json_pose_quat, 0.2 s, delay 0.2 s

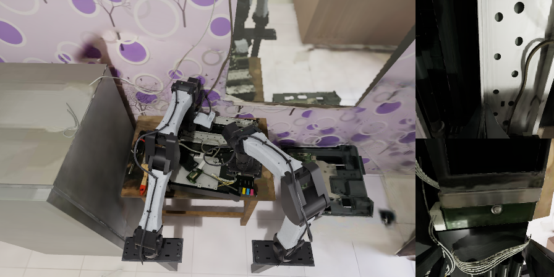R 251 -99 95, -7 -12 -99, -16 -98 13, 74. L 465 123 84, 0 1 -100, -99 15 0, 2. Camera -136 25 965, 53 2 -84, 3 -100 -1
{"right": {"position": [0.251, -0.099, 0.095], "rotation": [0.062, 0.994, -0.083, -0.031], "gripper": 0.074}, "left": {"position": [0.465, 0.123, 0.084], "rotation": [0.003, -0.650, 0.760, 0.003], "gripper": 0.002}}

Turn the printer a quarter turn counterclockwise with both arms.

{"right": {"position": [0.256, -0.097, 0.106], "rotation": [0.054, 0.995, -0.079, -0.012], "gripper": 0.034}, "left": {"position": [0.468, 0.123, 0.098], "rotation": [0.014, -0.652, 0.758, -0.009], "gripper": 0.000}}
